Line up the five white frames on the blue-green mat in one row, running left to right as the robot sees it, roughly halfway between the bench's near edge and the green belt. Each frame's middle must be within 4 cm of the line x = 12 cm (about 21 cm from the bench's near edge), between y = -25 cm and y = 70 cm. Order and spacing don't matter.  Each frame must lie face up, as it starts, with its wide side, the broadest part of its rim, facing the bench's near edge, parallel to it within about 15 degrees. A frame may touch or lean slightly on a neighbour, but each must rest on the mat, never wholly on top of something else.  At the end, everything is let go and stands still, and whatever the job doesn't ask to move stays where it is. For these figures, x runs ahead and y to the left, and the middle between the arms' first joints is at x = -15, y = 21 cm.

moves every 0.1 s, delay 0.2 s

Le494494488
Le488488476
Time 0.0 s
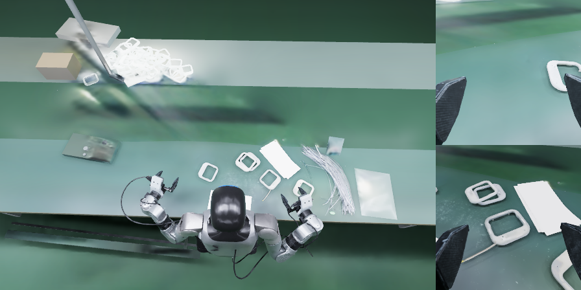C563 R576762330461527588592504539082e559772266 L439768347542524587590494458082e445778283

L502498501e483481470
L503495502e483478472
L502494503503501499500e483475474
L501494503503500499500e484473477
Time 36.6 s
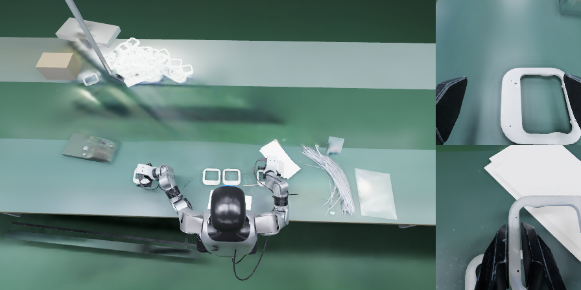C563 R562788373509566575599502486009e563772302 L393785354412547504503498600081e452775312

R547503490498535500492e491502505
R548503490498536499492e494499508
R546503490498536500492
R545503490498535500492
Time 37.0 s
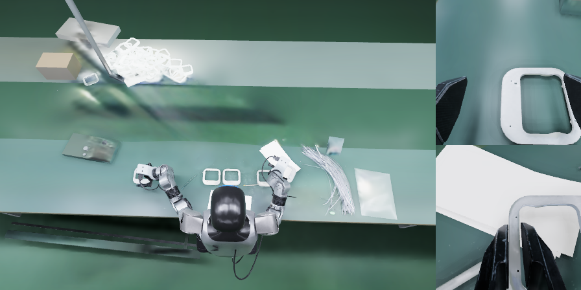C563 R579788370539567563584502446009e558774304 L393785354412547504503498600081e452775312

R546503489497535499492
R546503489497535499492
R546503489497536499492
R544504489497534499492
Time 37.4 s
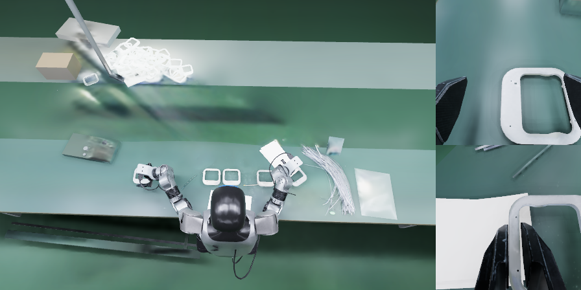C563 R595788366561568540553503415009e557772310 L393785354412547504503498600081e452775312

R542505489497532498492
R532511491497524498492
R524515493497518497492
R513514496497509497492
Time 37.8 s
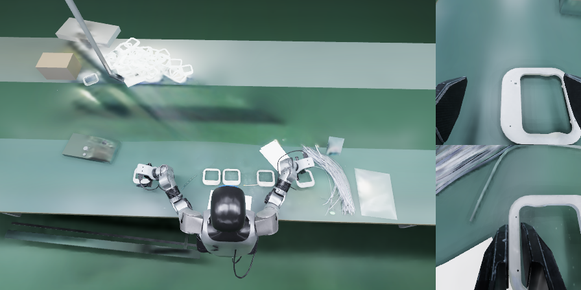C563 R610789362570570511514502401009e558766318 L393785354412547504503498600081e452775312

R507510498498503496492
R504505500499499496492
R504500502499498495492
R502499502498498496515
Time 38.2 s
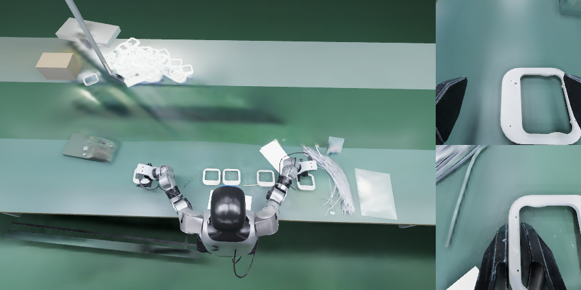C563 R614795360570571501500501400009e559762321 L393785354412547504503498600081e452775312

R501499502498498496516
R501498502498498496511
R502495502499498496500
R501495503498497496500
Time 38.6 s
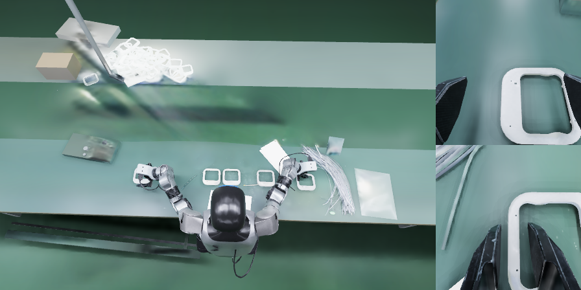C563 R614797360571571500499501400023e559762321 L393785354412547504503498600081e452775312

R501495503499497496500
R502495502499498497500
R501497502
R500498501
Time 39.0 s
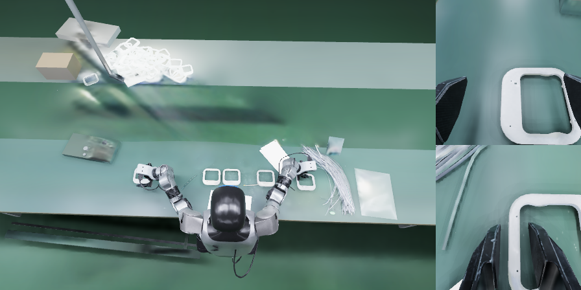C563 R614796360572569500500500400023e559762321 L393785354412547504503498600081e452775312

R501498501
hold
hold
hold
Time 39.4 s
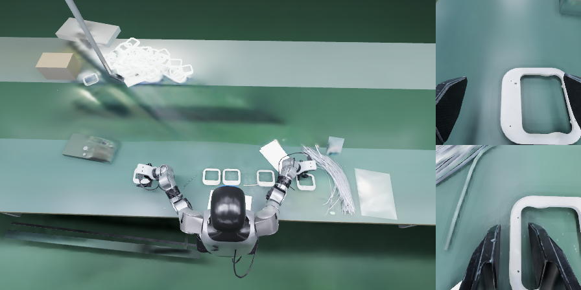C563 R614796360573569501501500400023e559762321 L393785354412547504503498600081e452775312

hold
R500494500
R500488500
R497479500500500498500
R494474500501500497500
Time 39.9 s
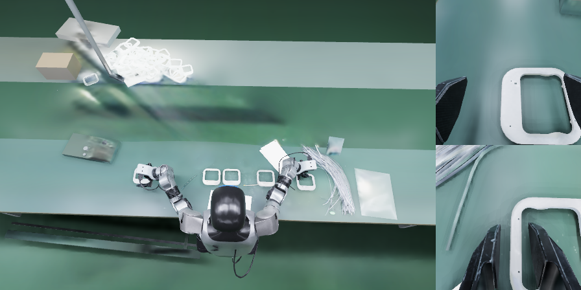C563 R615795361573568501502499400023e559762321 L393785354412547504503498600081e452775312

R484471501501500492540
R475472501501500488540
R477477500501500488540
R486480498501501489525e481508500
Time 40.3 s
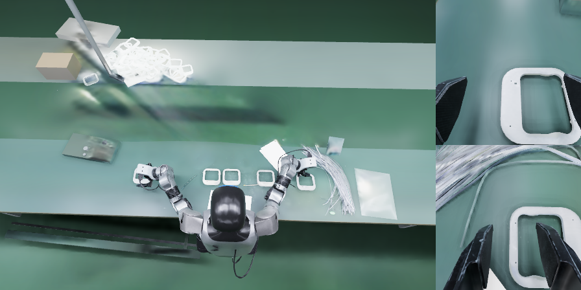C563 R611786361577563501501499400047e557763321 L393785354412547504503498600081e452775312

R493490499501500494513e486504501
R498496498
R502498498
hold
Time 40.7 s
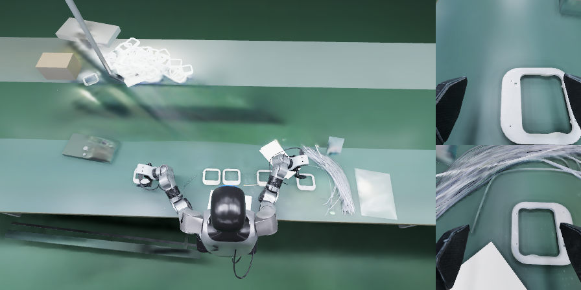C563 R606780361584555501502500400081e551766321 L393785354412547504503498600081e452775312

hold
hold
hold
hold
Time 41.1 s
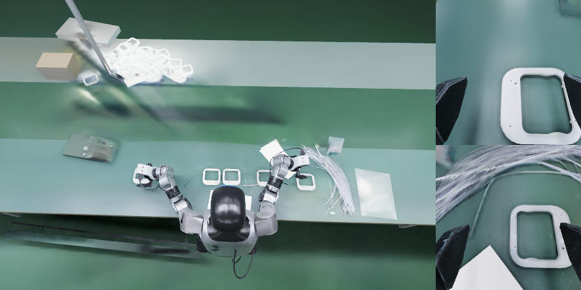C563 R606780361584554501501500400081e551767320 L393785354412547504503498600081e452775312

hold
hold
hold
hold
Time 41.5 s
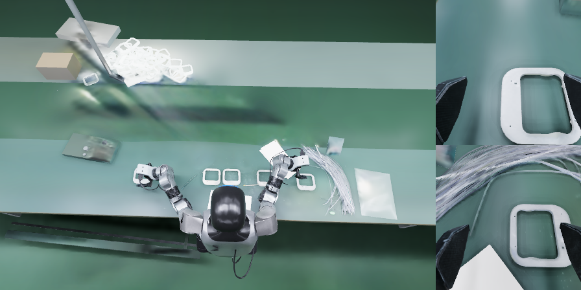C563 R606780361584554501501500400081e551767320 L393785354412547504503498600081e452775312

hold
hold
hold
hold
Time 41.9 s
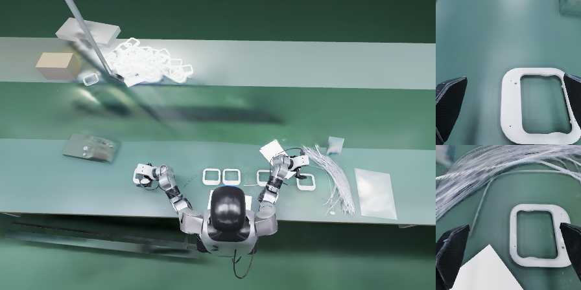C563 R606780361584554501501500400081e551767320 L393785354412547504503498600081e452775312

hold
hold
hold
hold
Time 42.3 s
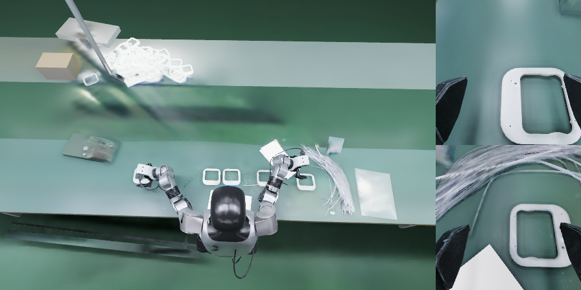C563 R606780361584554501501500400081e551767320 L393785354412547504503498600081e452775312

done
